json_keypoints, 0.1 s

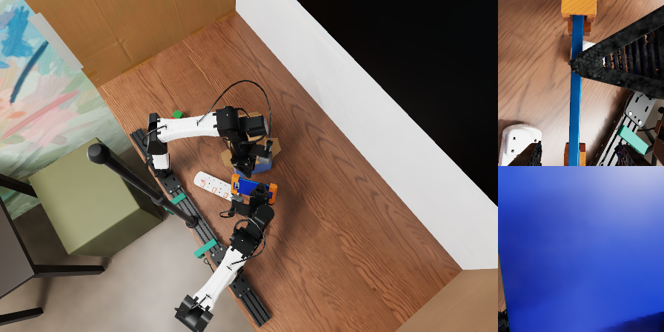R 251 -96 213, 60 61 -52, 36 37 86, 76. L 260 -21 280, -11 -61 -78, -71 -50 49, 35. Camera 56 -272 1349, 19 24 -95, 81 -59 1
{"right": {"points": [179.6, -169.4, 274.9, 234.1, -113.6, 172.0, 268.5, -78.2, 253.7]}, "left": {"points": [273.8, 52.6, 374.4, 240.7, -34.2, 293.7, 279.6, -6.9, 266.8]}}

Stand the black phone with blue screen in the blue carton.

{"right": {"points": [179.9, -169.2, 278.3, 242.7, -105.5, 193.8, 261.8, -85.4, 240.8]}, "left": {"points": [273.8, 52.6, 374.4, 240.8, -34.1, 293.5, 279.5, -7.0, 266.9]}}
